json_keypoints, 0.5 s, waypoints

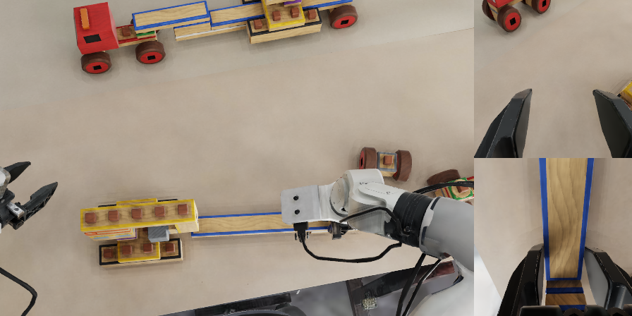R 249 -155 38, -1 0 -100, 100 -4 -1, 31. L 337 285 119, 65 -56 -51, -65 -76 0, 49. Camera 70 17 929, 31 -3 -95, -10 -100 0
{"right": {"points": [250.0, -155.9, 157.8, 223.6, -154.2, 38.0, 274.7, -156.5, 37.6]}, "left": {"points": [259.0, 352.1, 180.5, 314.7, 258.4, 119.4, 359.8, 310.9, 119.3]}}

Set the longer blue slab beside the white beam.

{"right": {"points": [249.7, -155.9, 153.3, 238.9, -154.9, 33.4, 258.8, -155.7, 33.2]}, "left": {"points": [259.2, 352.6, 180.9, 314.5, 258.6, 120.0, 359.7, 311.1, 119.4]}}
